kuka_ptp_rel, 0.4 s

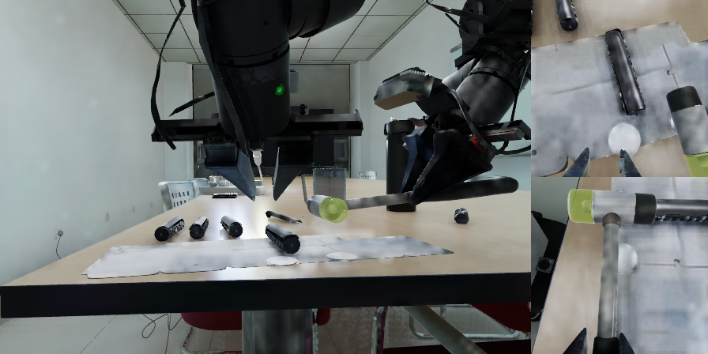R joints 4 111 84 -67 -39 -100, 336 -170 72, -13 63 -76, 98 20 0, 17. L joints -61 103 67 -25 -37 -47, 291 -4 77, 70 -4 -71, -5 -100 1, 17. Camera -46 -13 97, 100 2 -2, 2 -100 -1

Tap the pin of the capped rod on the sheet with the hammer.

R: PTP_REL {A1 -8.64, A2 10.13, A3 12.50, A4 -8.60, A5 -2.36, A6 -8.60}
R: GRIP(0.0)
L: PTP_REL {A1 -2.93, A2 10.52, A3 11.43, A4 -10.36, A5 -4.64, A6 -14.82}
L: GRIP(10.3)
